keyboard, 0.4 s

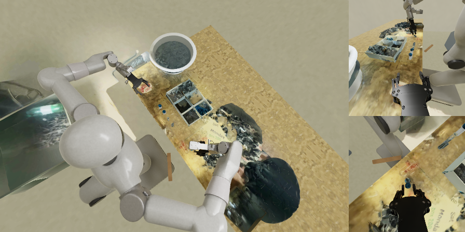R 136 1016 100, -49 87 7, 6 -5 100, 30. L -199 976 483, 72 40 -56, -61 0 -79, 70. Camera 1046, 0 96 29, 100 0 0

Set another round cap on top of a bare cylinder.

R> a2 f9 x30
